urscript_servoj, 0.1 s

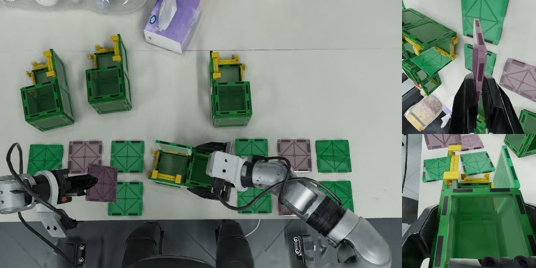R joints -43 -60 54 -18 47 14 31, 241 -7 70, 13 87 -47, 99 -14 2, 81. L joints -58 110 -71 -13 51 -51 13, 204 199 94, 25 -56 -79, -2 82 -58, 6. Camera 123 -20 860, 24 1 -97, 4 -100 0
servoj([-0.7584, -1.0404, 0.9344, -0.3182, 0.8236, 0.2481, 0.5349]) # right
rq_move(14) # right
servoj([-1.0143, 1.9283, -1.2412, -0.2314, 0.8863, -0.8832, 0.2302]) # left
rq_move(237) # left

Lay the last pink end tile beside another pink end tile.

servoj([-0.7475, -1.0466, 0.9479, -0.3149, 0.8245, 0.2664, 0.5326]) # right
rq_move(58) # right
servoj([-0.8956, 1.9549, -1.3770, -0.1440, 1.0950, -0.7451, 0.5886]) # left
rq_move(255) # left
